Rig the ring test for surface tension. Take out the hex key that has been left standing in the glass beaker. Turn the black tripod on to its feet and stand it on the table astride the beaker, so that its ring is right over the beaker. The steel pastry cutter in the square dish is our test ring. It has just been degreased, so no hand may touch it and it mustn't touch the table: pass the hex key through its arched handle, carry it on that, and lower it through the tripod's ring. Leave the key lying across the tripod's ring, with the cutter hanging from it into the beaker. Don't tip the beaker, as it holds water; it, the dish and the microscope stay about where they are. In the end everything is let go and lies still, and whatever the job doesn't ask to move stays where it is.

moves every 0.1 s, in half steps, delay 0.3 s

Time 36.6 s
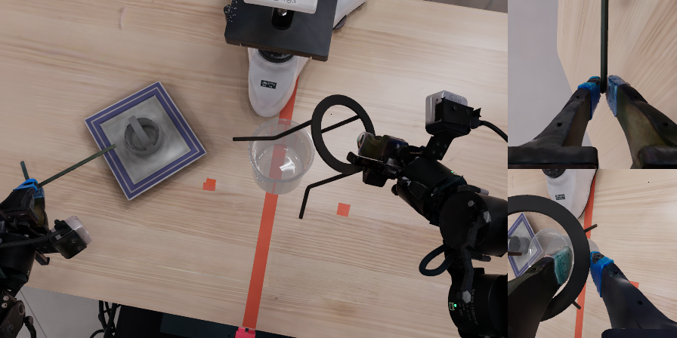C576 R537660301464568564587550495015e560630213 L421686294499541591515590460005e422625209

R480520500506498497490 L551504534502500498495
R471520497499498496490 L557502534
R471518497497500494490 L557504532
R469512499497500494490 L554502531
R466504504499500494490 L550504530
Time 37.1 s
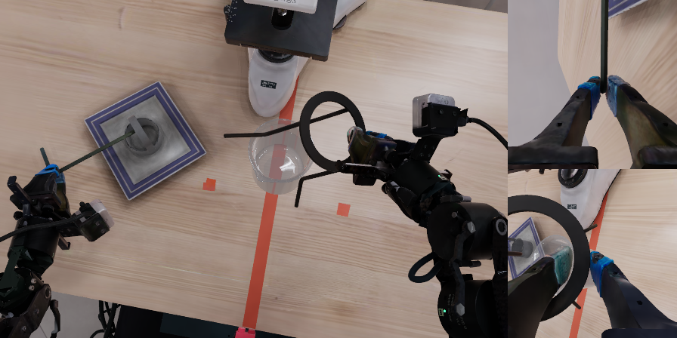C576 R533661302462561569588547506015e558631212 L429687300498541591515590460005e425628213

R469500506498500488490 L541500523501500496495
R468500504498498486490 L534498518503500493495
R468500502499498482490 L522484510504500491495
R470504501498498478490 L515472505506502491495
R474506501496498476490 L516454501502502487495
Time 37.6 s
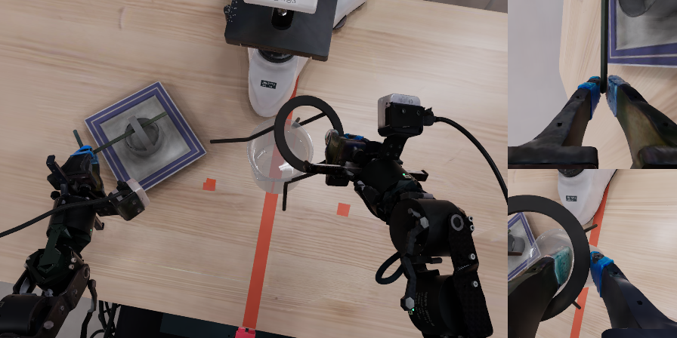C576 R527663303469566568592539504015e555633215 L440687307499540592517590461005e430632217

R476508500495498474490 L515446493496500487495
R480512502495498474490 L525434493492502487495
R486516501496498476490 L537434489483504487495
R492516499497500484490 L531446492488504490496
R495518497496500487490 L537448493488504490495
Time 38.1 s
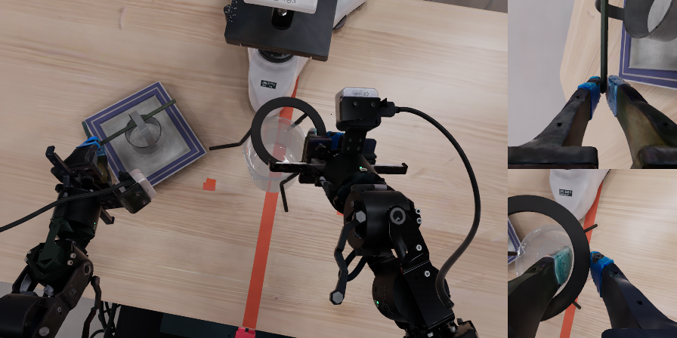C576 R522665303484573566598518504015e552633219 L445679307503541591526588460005e429631214

R499524496496502487490 L543452488477504488495
R499522496496500489490e477508496 L545446492481504487495
R501522496499500492490e476510490 L546446496483504487495
R505524493 L554444494479504484495
R509522494 L546450498485504486495
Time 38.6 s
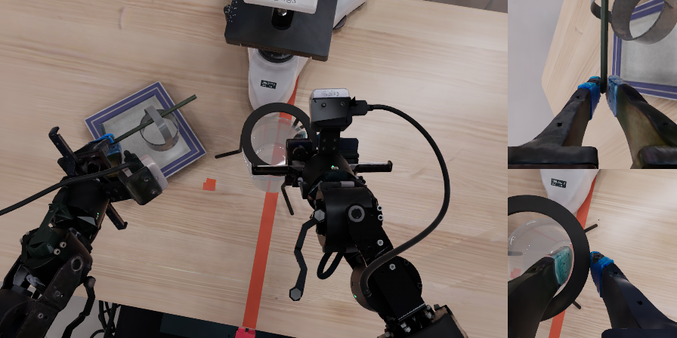C576 R520668303493576564600505505015e550633223 L454667304510556582533576444005e426629213

R507518495 L549452499485504484495
R505516495 L555458492474502482495e518516554
R504510497 L545462500487502486495e499504549
R504508497498502498514 L547468500486506488495
R502506498498502498514 L555478488473504485495
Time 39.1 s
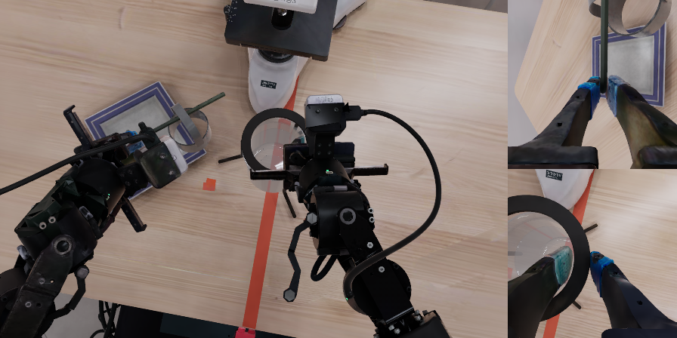C576 R520672303495576564600503505015e547634221 L465658300518572567541557429005e431632218

R503502495498502498511e488504492 L574472491472506479495e523506571
R504502491e490504490 L573480489470506481495e513496573
R504494479 L567492490471506483495
R506488468 L567500490469504483495
R515472457500500498500 L563504489471504483495e515492548
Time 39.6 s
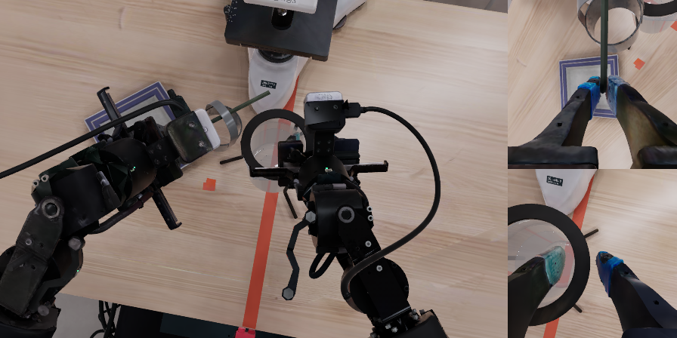C576 R520670304495575566600502505028e547635221 L480652297532581549545532417005e435634232

R518464444504498497500 L553502492477504484495e502486542
R515480457 L528502497487502494495
R518488452506494499500e516494440 L516502499493500497495
R525486439512490500500e527484414 L514502498493500495495e485486517
R530488432512490500500 L517500495493500493495e479482520
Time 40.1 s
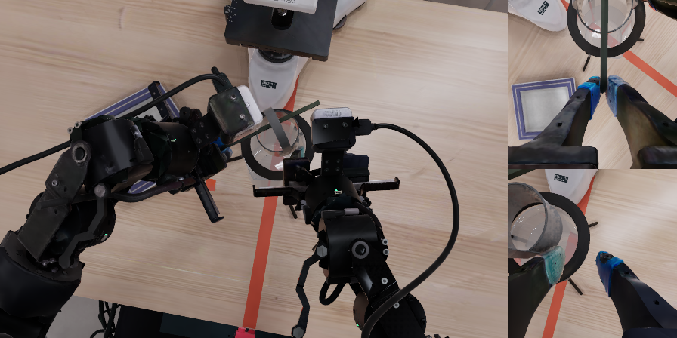C576 R520663297493574567600502507028e551634214 L494652294544586527544505410005e439633244

R524496441510490500500
R521506447510492498500
R520514452506494497500 Le478482514
R517514458502494498500 Le473476519
R516510467502496498500 L496502503
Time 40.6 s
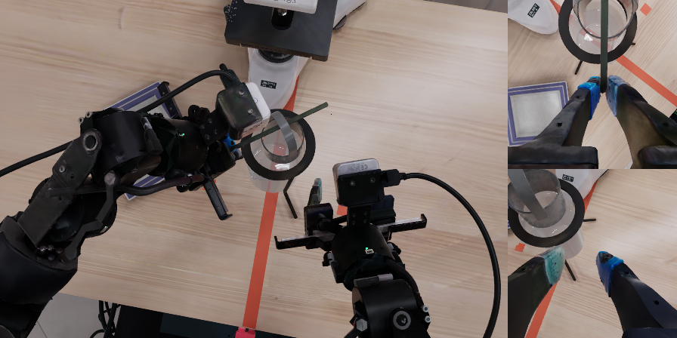C576 R525658285486563576599502516028e557629198 L496653294546586523544500410005e436630247

R514510475502498498500
R510514478
R511514480500498498500 Le473474519
R510514478 Le469468522
R512516477500498498500 L491500504
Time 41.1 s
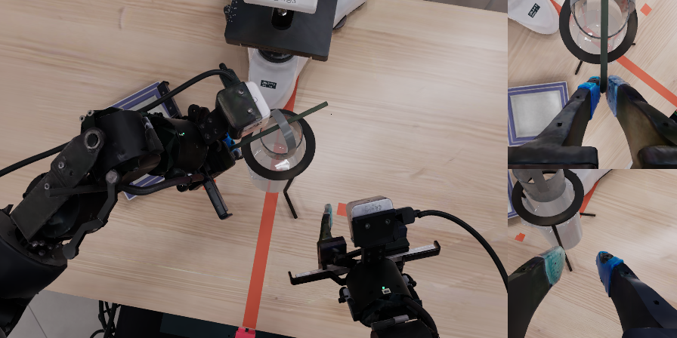C576 R527658278483559579598500521028e562623189 L496653294546586523544500410005e433628249

R510516478
R511516484
R508514488 Le488484510
R509512492 Le490486510
R507512493
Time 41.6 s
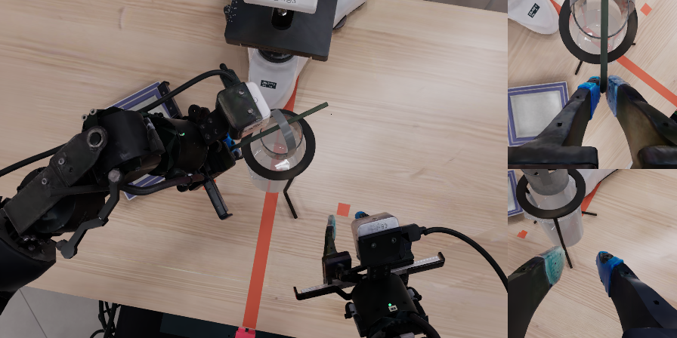C576 R528658275480556581597501523028e563620185 L496653294546586523544500410005e430625251

R507512493
R507512493
R505510493
R503506495
R502504498
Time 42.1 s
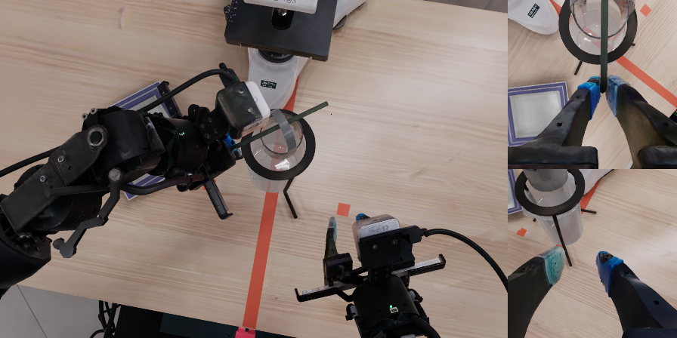C576 R529659275481556580597500523028e563620185 L496653294546586523545500410005e429623252

hold
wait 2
L500506500
L498512500498500502495
L496528501
L496542501e493498495
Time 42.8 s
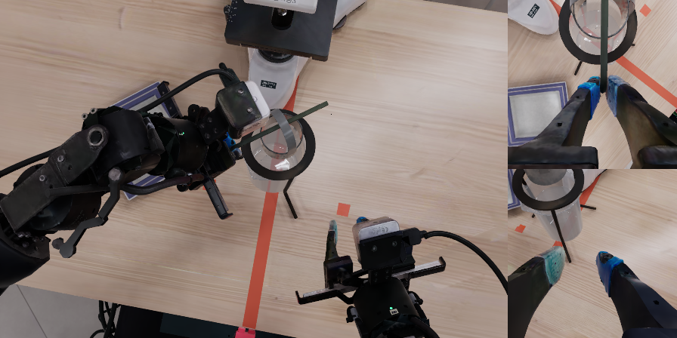C576 R529660274481557580597500523028e563619185 L496653294546586523545500410005e429623252

L495554497e492500491
L493562495
L495562495
L496560491
L502548489
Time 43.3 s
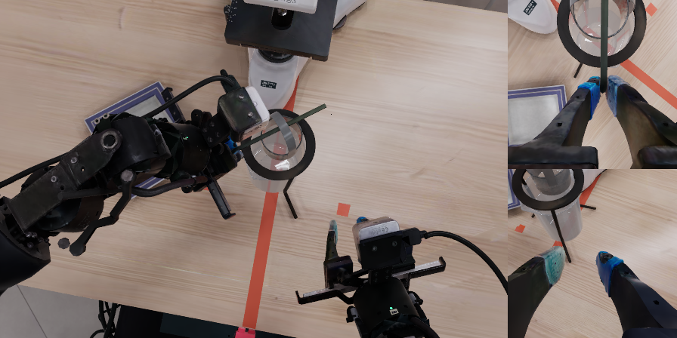C576 R529660274481557580597500523028e563619185 L496660295546585524546500411005e428623251

L502540489
L503526491
L503518491
L503510493500504500516
L503506493500504500515
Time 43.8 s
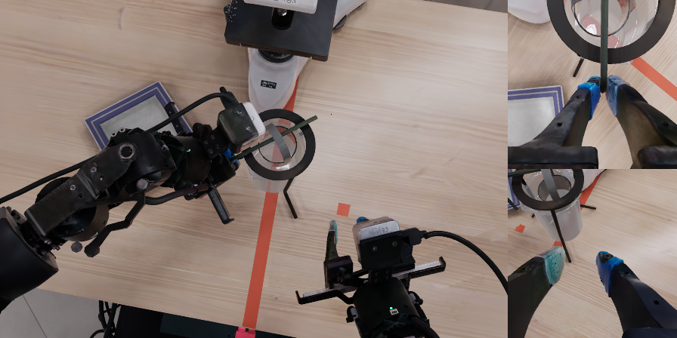C576 R529660274481557580597500523028e563619185 L495671295545586524547500411005e429625249

L501506492498504502511
L501508492
L501506492
L499506494
L495500495
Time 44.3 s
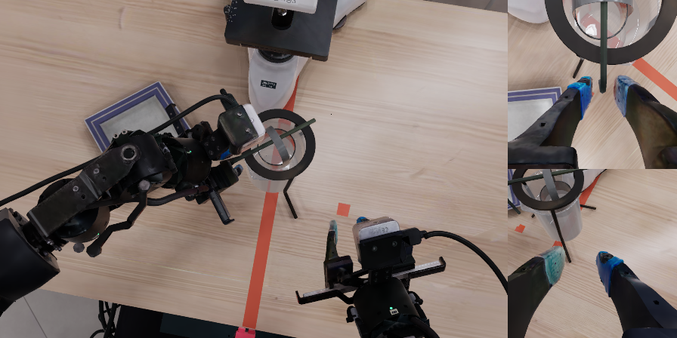C576 R529660274481557580597500523028e563619185 L495672295546586524546500411019e429625249

L493492495
L487478494
L482466493
L479448494
L479438494
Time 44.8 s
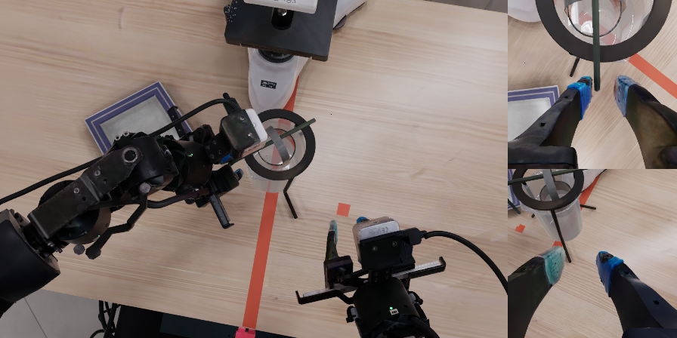C576 R529660274481557580597500523028e563619185 L495672294545586522544500410019e428625248

L479432498
L480430502
L487444504
L491460506
L495480505
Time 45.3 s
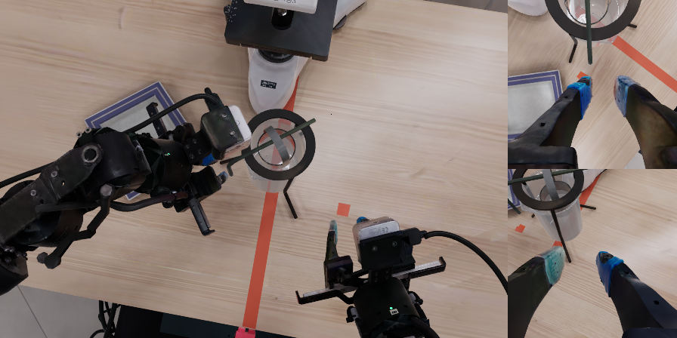C576 R529660274481557580597500523028e563619185 L491659290545587520543498410019e423621248

L497488507
L497494505
L497494505
L497494505
L499494504
